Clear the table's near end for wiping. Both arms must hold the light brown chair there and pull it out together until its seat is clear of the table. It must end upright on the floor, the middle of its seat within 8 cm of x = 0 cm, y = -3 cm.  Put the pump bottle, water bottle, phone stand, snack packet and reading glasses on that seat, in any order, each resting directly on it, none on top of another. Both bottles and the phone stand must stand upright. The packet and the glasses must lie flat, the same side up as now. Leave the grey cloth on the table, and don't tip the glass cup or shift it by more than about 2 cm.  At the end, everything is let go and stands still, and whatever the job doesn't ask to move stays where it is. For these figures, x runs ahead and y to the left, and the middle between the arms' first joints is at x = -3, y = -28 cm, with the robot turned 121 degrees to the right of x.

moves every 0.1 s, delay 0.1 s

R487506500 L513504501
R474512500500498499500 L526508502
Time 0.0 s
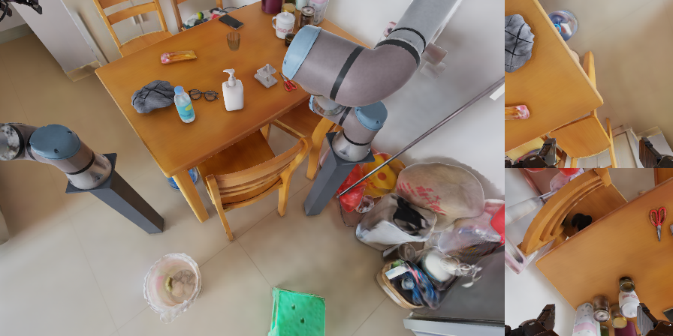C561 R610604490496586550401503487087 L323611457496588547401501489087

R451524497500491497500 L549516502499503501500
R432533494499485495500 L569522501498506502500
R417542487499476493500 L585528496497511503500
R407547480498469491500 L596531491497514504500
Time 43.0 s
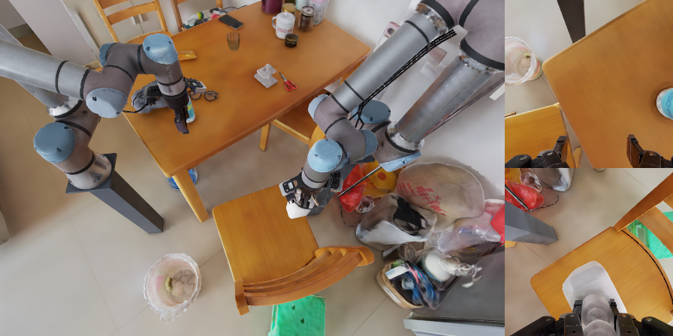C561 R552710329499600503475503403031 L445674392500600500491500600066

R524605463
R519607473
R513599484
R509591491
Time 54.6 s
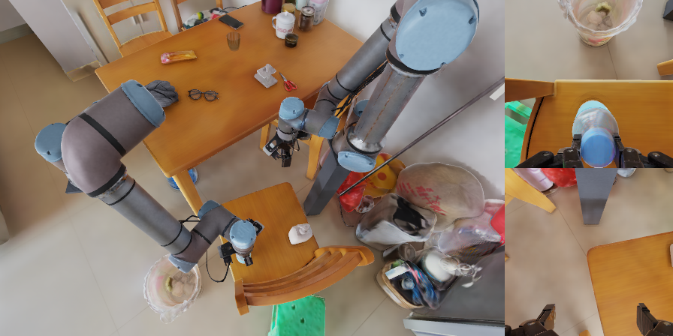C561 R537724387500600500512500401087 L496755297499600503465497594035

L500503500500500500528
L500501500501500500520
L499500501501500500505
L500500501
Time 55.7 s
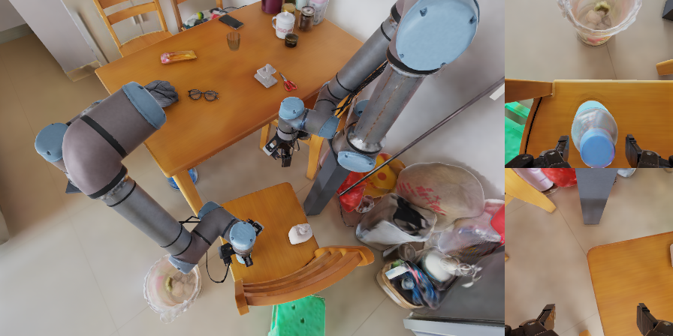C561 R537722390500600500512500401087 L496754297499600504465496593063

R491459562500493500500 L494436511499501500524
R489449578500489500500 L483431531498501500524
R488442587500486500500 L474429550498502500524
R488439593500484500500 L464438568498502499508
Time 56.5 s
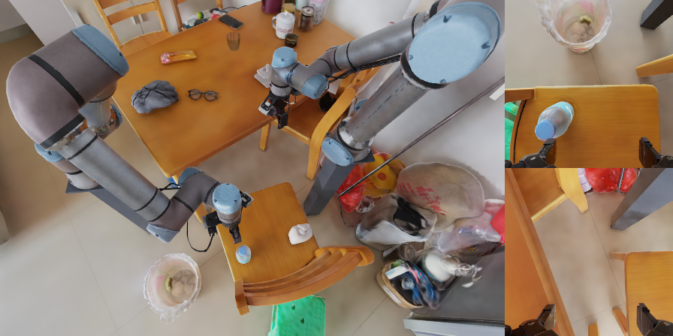C561 R530699427500600500533500406087 L483728320499600502468498595087

R487443604500478500500 L451484591
R487452606500479500500 L458488576
R486458609500480500500 L466492561
R486471612500482500500 L477495541
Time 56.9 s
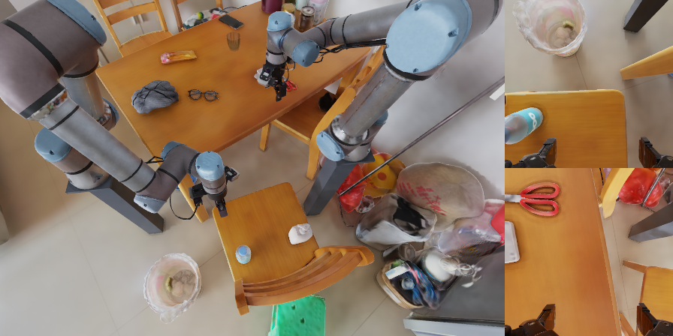C561 R526685451500600500549500413087 L471725340500600501469499595087

R485482614500483500500 L486497525
R486497610500487500500 L493498514
R486508606500490500500 L497498507
R489514587500494500500 L499499503
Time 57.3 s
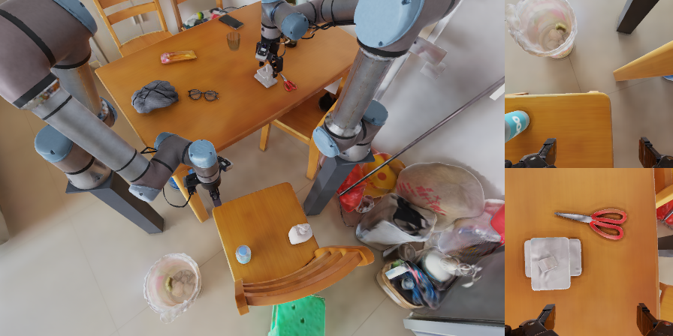C561 R521681478499600500560500420087 L467724346500600501469499595087

R491517571500497500500
R494514547 L501500498
R497510529 L502500497
R498506516 L502500497
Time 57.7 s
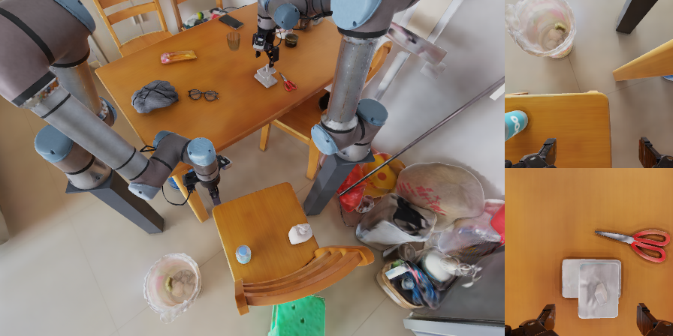C561 R519685494499600500562500422087 L467724347500600501469499595087

R499503508 L502500497
R500502504 L501500498
R500501502
hold
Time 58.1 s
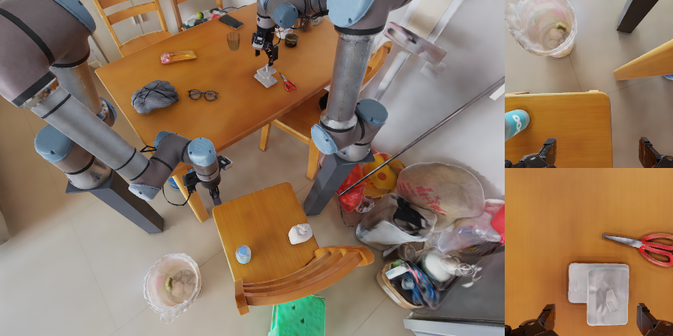C561 R519685496499600500562500422087 L468724346500600501469499595087

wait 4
R505506494
R511513488
R512523487
R511530488500501500500
R508531491
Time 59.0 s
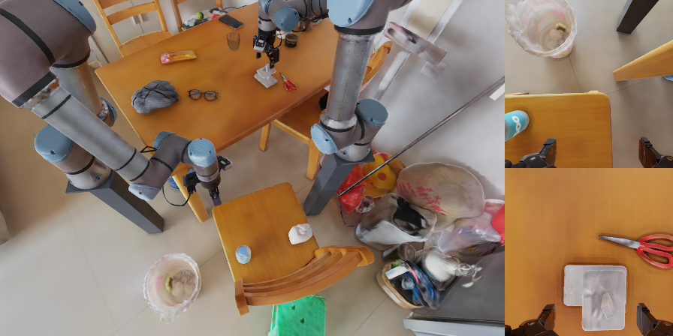C561 R521689494500600500562500422087 L467724346500600501469499595087

R505530494
R503528496
R502526497
R501520498
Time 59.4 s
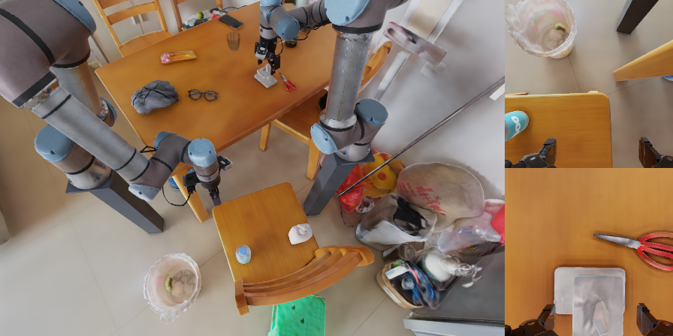C561 R522696493499600500562501421087 L467724347500600501469499595087

R501516499
R501511499500500500460
R500507499500500500460
R500505499500500500460
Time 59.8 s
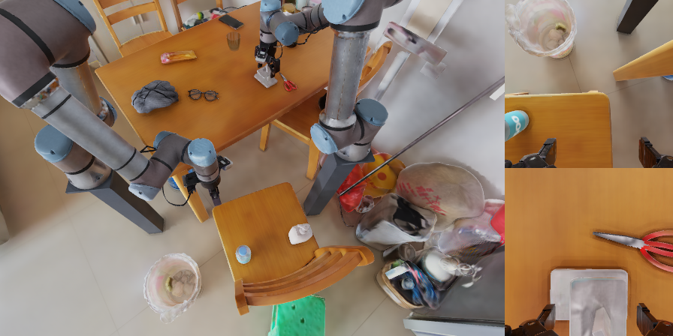C561 R522699492499600500562501421087 L467724347500600501469499595087

R500503499
R500502499500500500460
R500501499500500500460
R501498498500500500460
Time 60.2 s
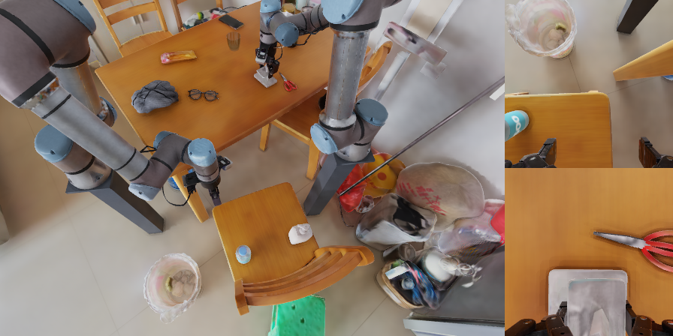C561 R522700493499600501562501421059 L467724347500600501469499595087

R501495498499500499460
R501482498499500499460
R501469498
R500460500
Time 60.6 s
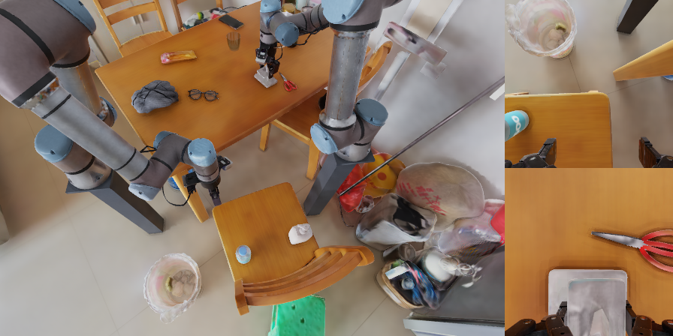C561 R522698492500600500562500421059 L467724347500600501469499595087

R499455501
R499465501
R499475500
R499485500
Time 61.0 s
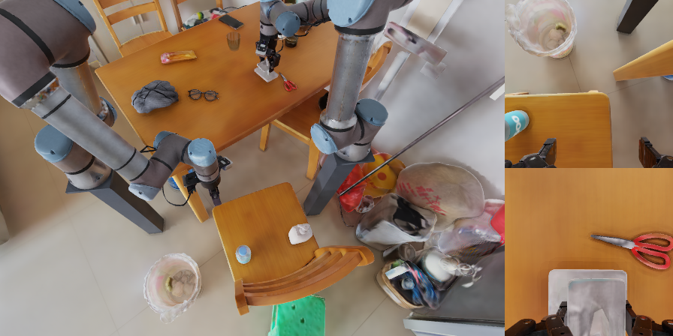C561 R522689492500600499562499421059 L468724347500600501469499595087

R500491500
R500494500
R500496500
R500497501
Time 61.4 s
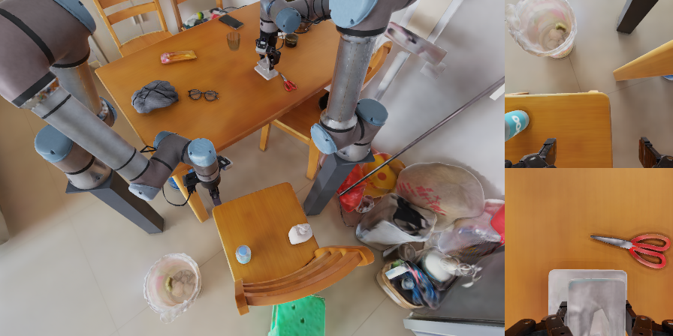C561 R522688492500600499562499421059 L468724347500600501469499595087

R499498501
hold
hold
hold
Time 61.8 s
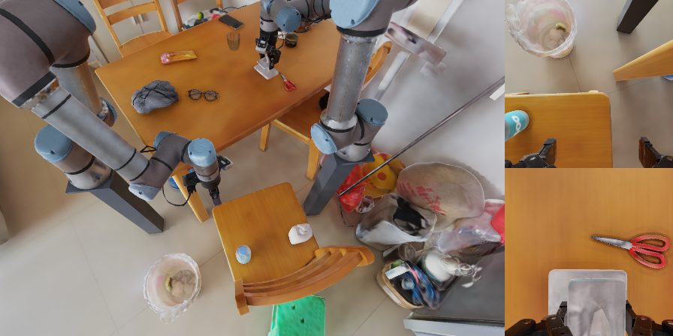C561 R522687492500600500562500421059 L468724347500600501469499595087

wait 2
R502498485
R503496471
R504492445
R505489423500499500490
R504490405500498500490
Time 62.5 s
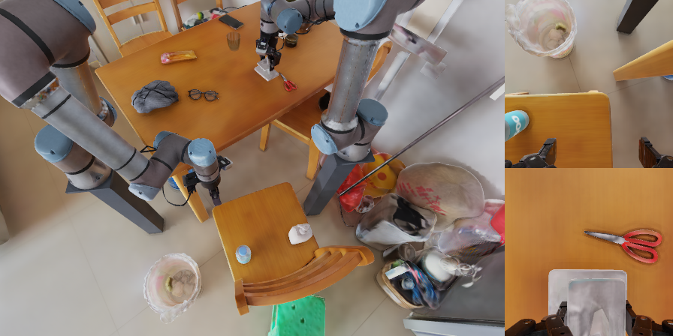C561 R523685484500600500562500421059 L468724347500600501469499595087

R502491393501497500490
R500495386501496500490
R498499383501496500490
R496504382501495500490
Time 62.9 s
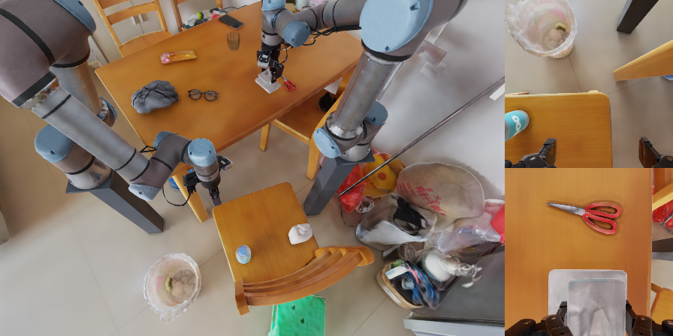C561 R523683459500600501564501423059 L468724347500600501469499595087

R494509381500495500490
R492514382500495500490
R490518382500494500490
R488524383501494501490
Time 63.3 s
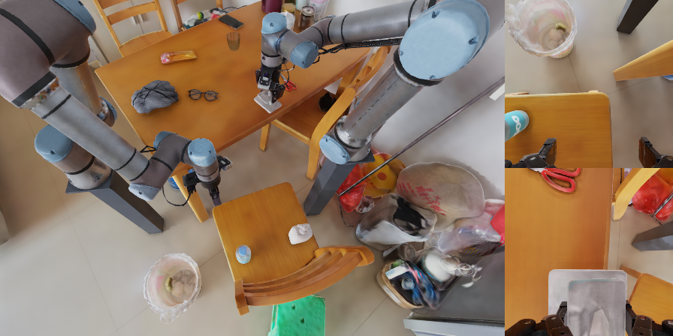C561 R521685430500600501567501426059 L468724347500600501469499595087

R488528384501494501490
R487533386501494501490
R487538387501494500490
R488544389501494500490
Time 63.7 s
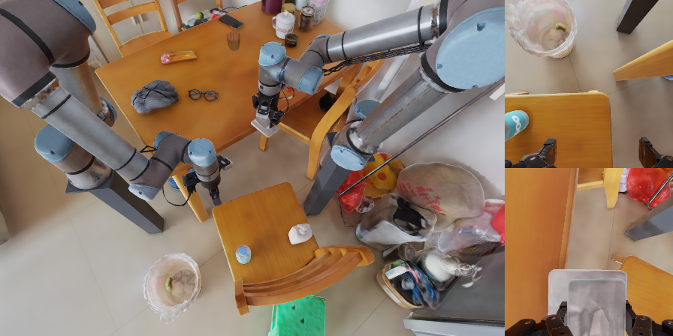C561 R518692403499600502571502429059 L468724347500600501469499595087

R489548391501494500490
R491554393501494500490
R492558395500494500490
R494564398500494500490
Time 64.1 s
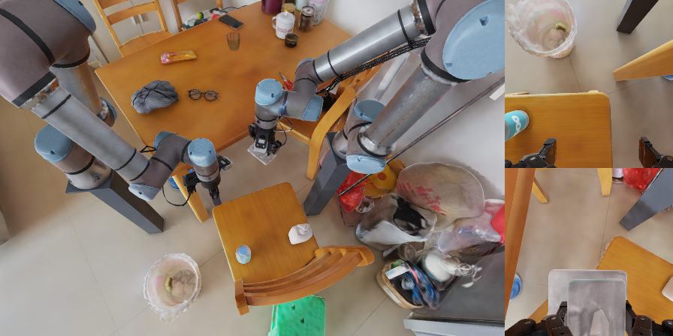C561 R515703377499600503574503433059 L468724347500600501469499595087

R497568400500495500490
R499573404501495500490
R502577407501495500490
R507582413501495500490
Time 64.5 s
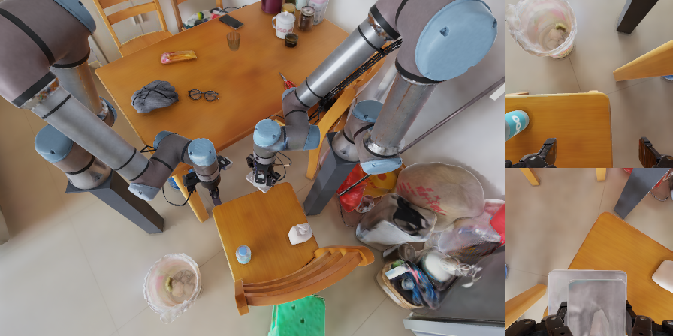C561 R515720353499600503577503436059 L468724347500600501469499595087

R511587417501496500490
R517591424500496500490
R521595429
R526598439
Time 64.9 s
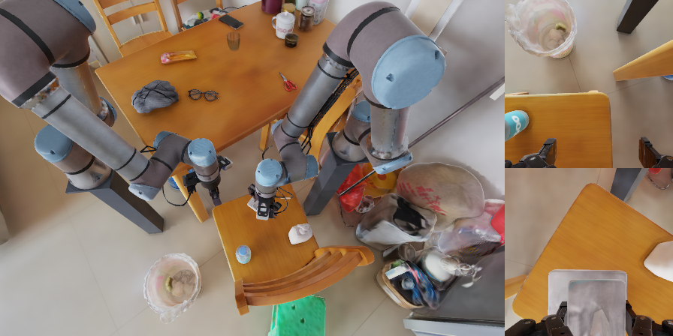C561 R517740334498600503579503439059 L468724347500600501469499595087

R529600447
R525595463
R520589475
R513575486
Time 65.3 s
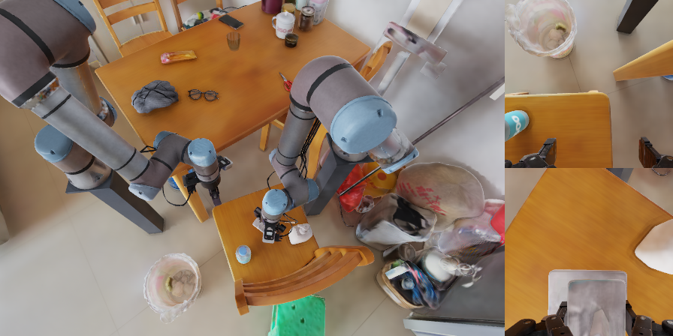C561 R523763322498600503580503440059 L468724347500600501469499595087

R508564493
R505550497
R503540499
R502527500
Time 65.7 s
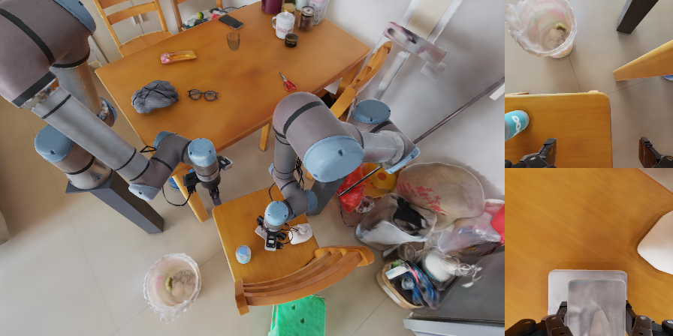C561 R525778320498600503580503440059 L468724347500600501469499595087

R502518500
R502510500500500500529
R501506500500500500529
R501503500500500500529
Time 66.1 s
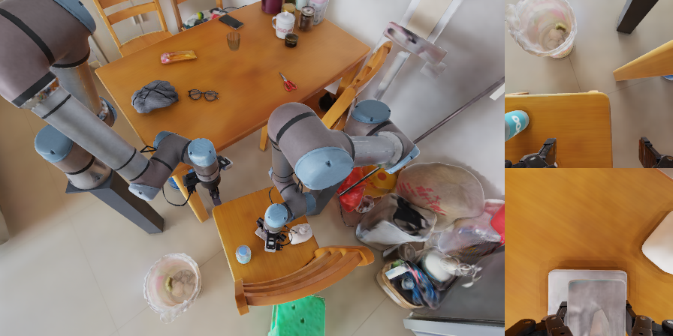C561 R525782320498600503580503440059 L468724347500600501469499595087

R501502500500500500529
R501501500500500500528
R501501500500500499513
hold
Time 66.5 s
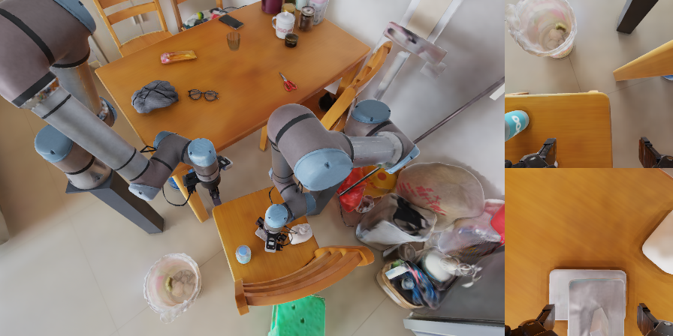C561 R525782320498600503580503440087 L468724347500600501469499595087

hold
hold
hold
hold
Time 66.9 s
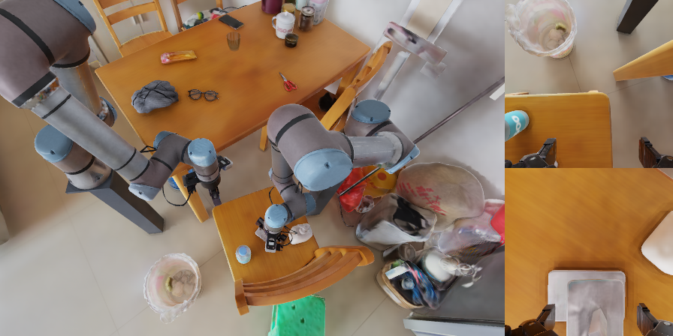C561 R526783320499600503580503440087 L468724347500600501469499595087

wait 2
R499485500 L499488508
R499471499 L498476517
R500452499500500501482 L495458537499501500500
R501438499500500501482 L491443554
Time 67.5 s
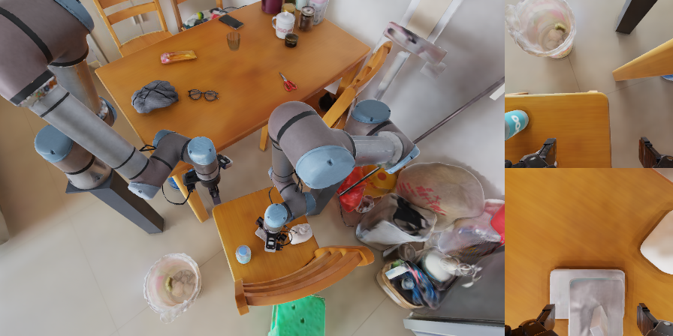C561 R525778320499600503580503440087 L467721349500600501469499595087

R501424510500501500482 L486438572
R501415521500503500490 L481436585500502500500
R499412541500506500491 L476441596
R498412558500509500500 L472447602500503500500
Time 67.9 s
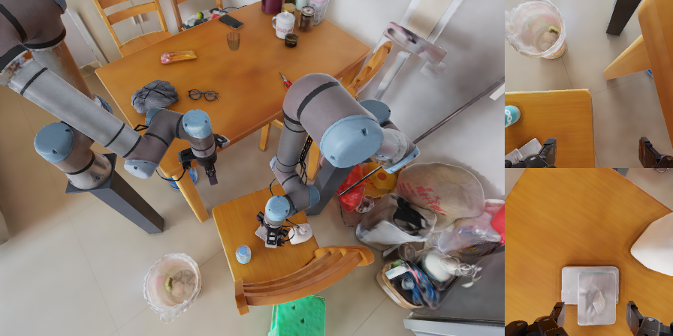C561 R525760323499600503579503439069 L464706366500600500470500595087

R497417573500512500500 L469455607
R497421582500514500500 L467462610
R497426590499516500500 L465469612500503500500
R497430594499518500500 L464473614500503500500
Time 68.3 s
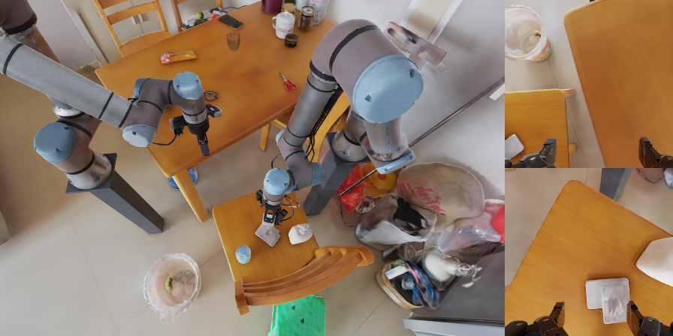C561 R523740340499600503572503431069 L456696392500600500472500596087

R497434597499519500500 L463478615500503500500
R496438599499520500500 L462482615500503500500
R496442602499520500500 L462487616500503500500
R496444603499520500500 L461490616500503500500
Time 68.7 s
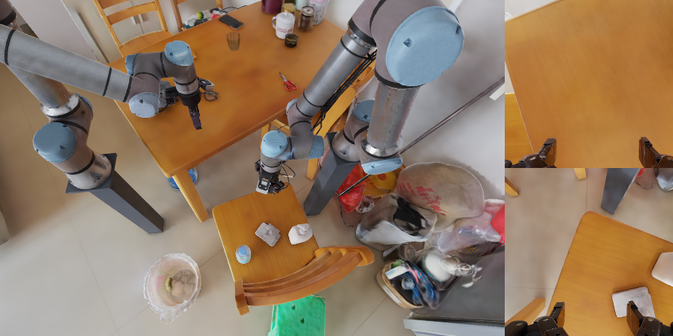C561 R520724364499600502560502420069 L447691419500600500475500597087

R495448606499520500500 L461495616500504500500
R495451607499520500500 L460498616500504500500
R494456609499520500500 L460501616500504500500
R492460611499519500500 L459504616500503500500
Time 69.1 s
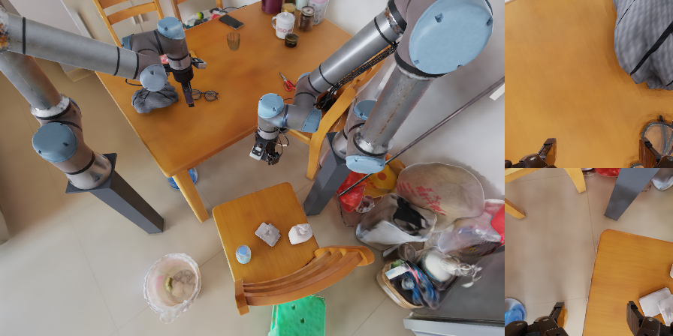C561 R518711389500600501546501411069 L437690446500600500478500597087

R491465613499518500500 L459506616500503500500
R491470615499517500500 L459508616
R490475616499515500500 L459511616500503500500
R490480617499514500500 L459513616
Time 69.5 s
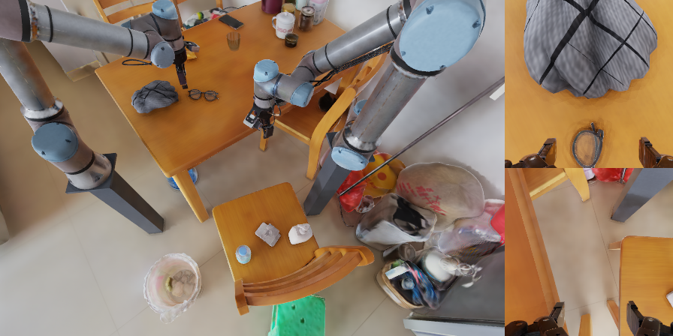C561 R515703416500600501532501405069 L428691474500600500480500598087

R490486613500510500500 L459515616
R490489609500507500500 L460517615500502500500
R491493591500504500500 L460519615
R493495574 L460521615500502500500
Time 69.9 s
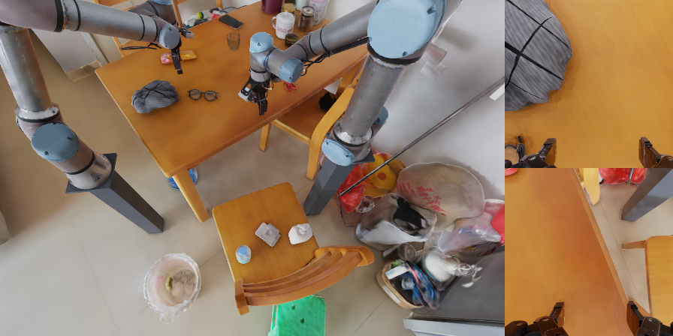C561 R512699443499600500525501403069 L418695501500600500482500598087

R496498550 L462523610
R498499531 L463524605
R499500516 L469521588
R499501508 L475518572
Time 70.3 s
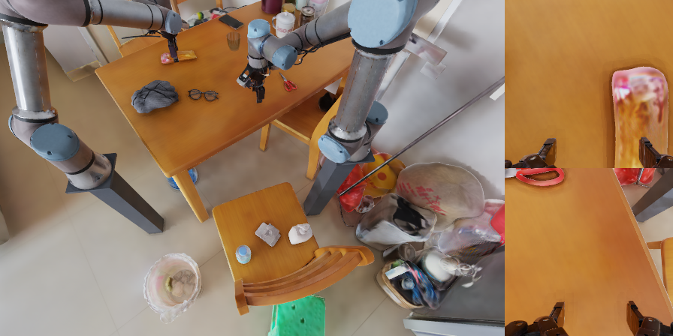C561 R510698454499600500524501403069 L409700527500600500483500599087

R499501503 L483513548
R500502501 L489508530
R500501500 L494505516
L496502508
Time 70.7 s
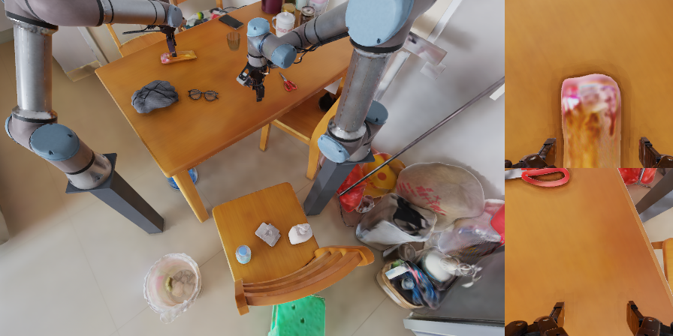C561 R510699455500600500524500403069 L405703538500600500483500599087

L498501504
L499500502
hold
hold
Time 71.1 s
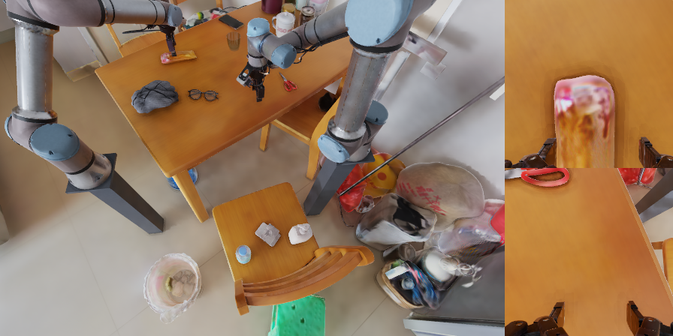C561 R510699455500600500524500403069 L404704539500600500483500599087

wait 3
L508503495500498500500
L516506491500496500500
L517511491500495500500
L517516491500496500500
L511520494
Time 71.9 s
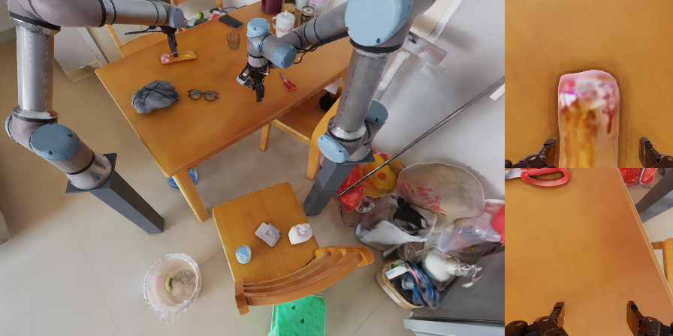C561 R510699455500600500524500403069 L407706537500600500480500598087

L507522496
L504519497
L503515498
L502510499500500500460
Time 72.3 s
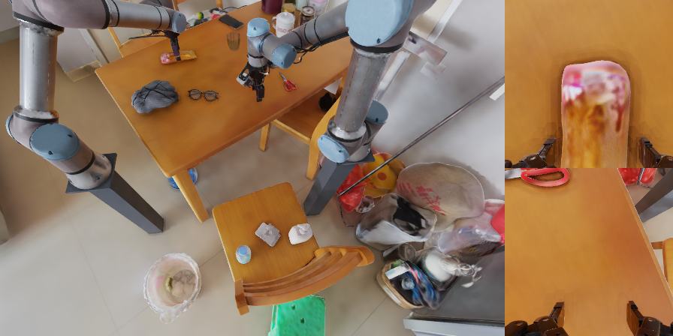C561 R510699455500600500524500403069 L408710537500600500479500598087

L501506499500500500460
L501503499500500500460
L501501499
L501500499500500500460
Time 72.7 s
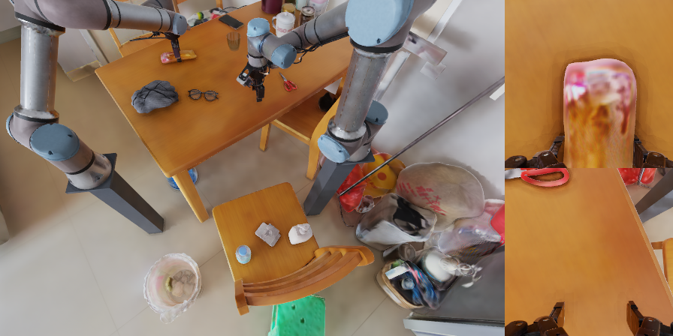C561 R510699455500600500524500403069 L409711537500600500479500598063

L501500499500500500460
L501497499500500500460
L501494499500500500460
L500481499
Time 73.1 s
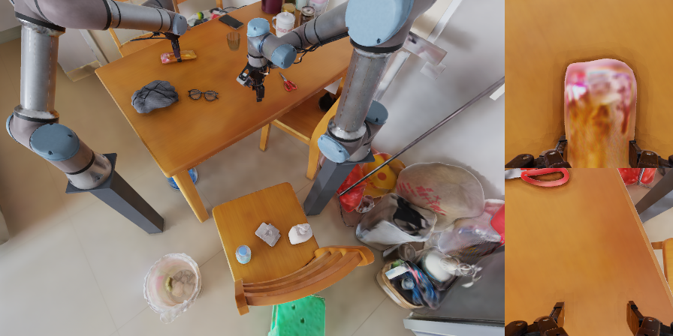C561 R510699455500600500524500403069 L409711537500600500479500598062

L500468500
L500459501
L501454502
L500464502
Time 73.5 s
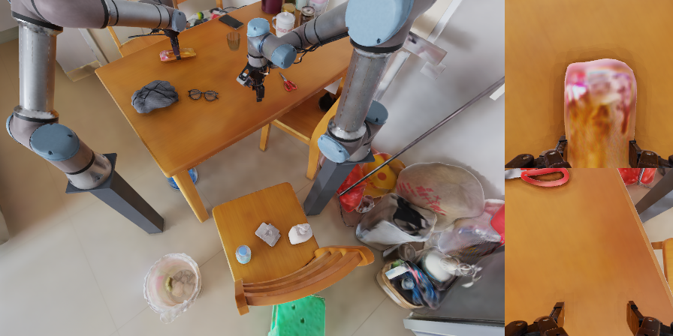C561 R510699455500600500524500403069 L409704536499600499479501598062

L500474501
L500484501
L500490501
L500493501
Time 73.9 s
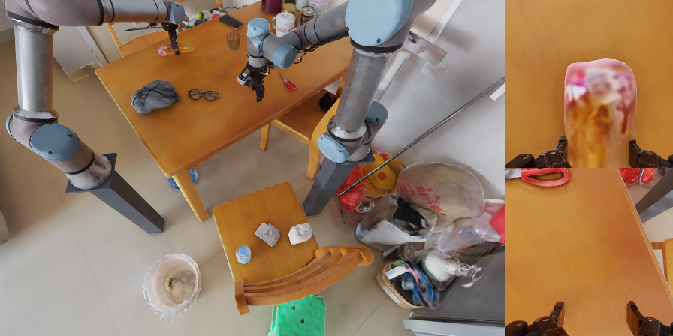C561 R510699455500600500524500403069 L409699536499600499479501598062

L500494502
L500496501
L500497501
hold
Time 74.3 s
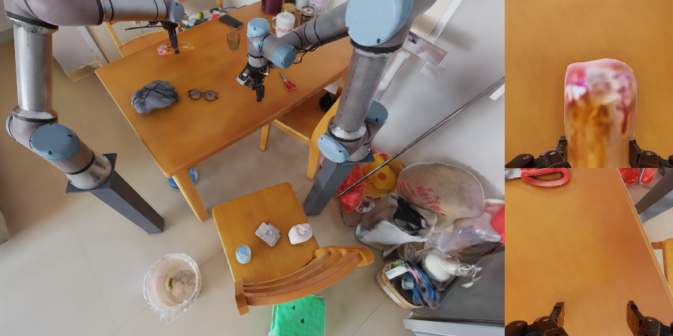C561 R510699455500600500524500403069 L409698536500600500479500598062

hold
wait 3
L508497489
L516494478
L529488455
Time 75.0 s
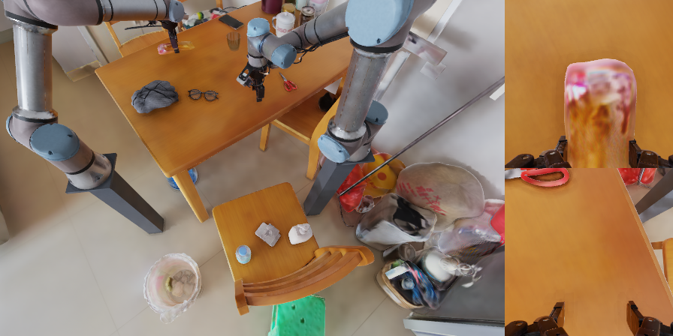C561 R510699455500600500524500403069 L409697536500600500479500598062

L541484437
L548482420
L551482408500499500490
L551484399
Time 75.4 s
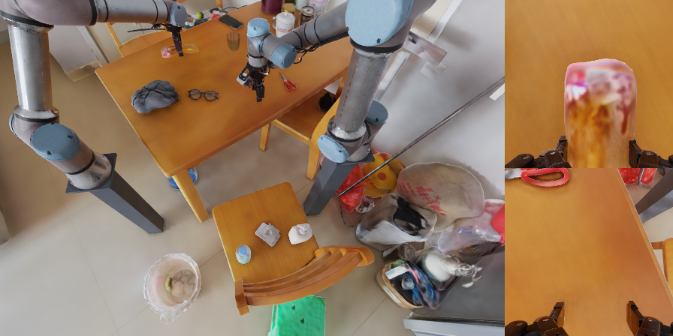C561 R510699455500600500524500403069 L420693521500600500479500598062

L550486394
L547489391501498500490
L545491389
L543494388
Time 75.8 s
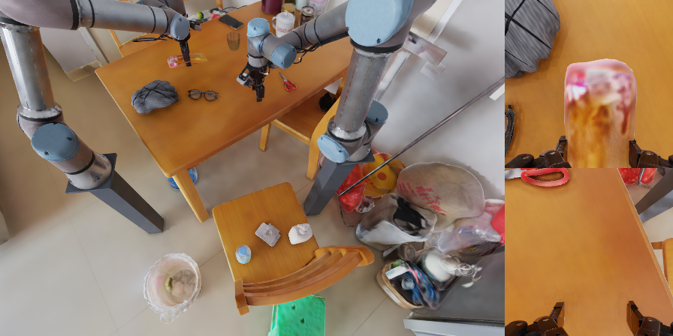C561 R510699455500600500524500403069 L432690496500600500477500597062

L541496388
L539498387501498500490
L537499386
L536500386
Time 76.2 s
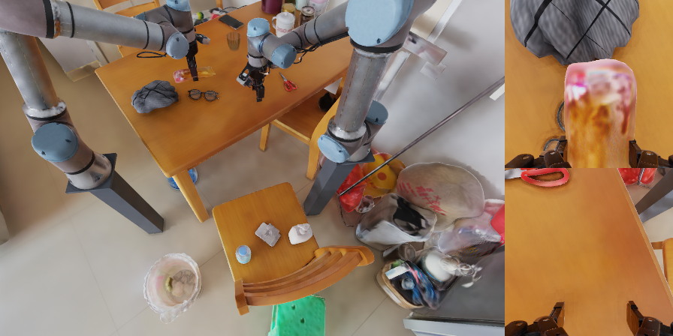C561 R510699455500600500524500403069 L443688469500600501476499597062

L535502385501498500490
L534503385
L534505385500498500490
L533507385500498500490
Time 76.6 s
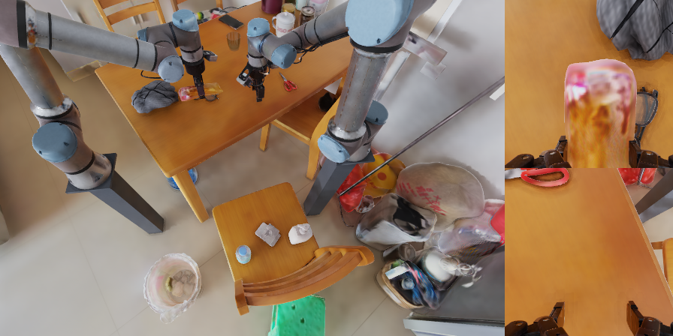C561 R510699455500600500524500403069 L453689442500600502475498597062

L533508385500497500490
L533511385
L533513385501498500490
L533517386501498501490
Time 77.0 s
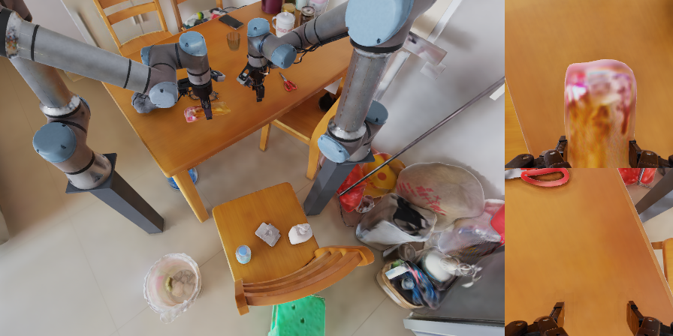C561 R510699455500600500524500403069 L462691415500600502473498596062

L533521387
L534528389501498501490
L534534390
L534544395501498500490
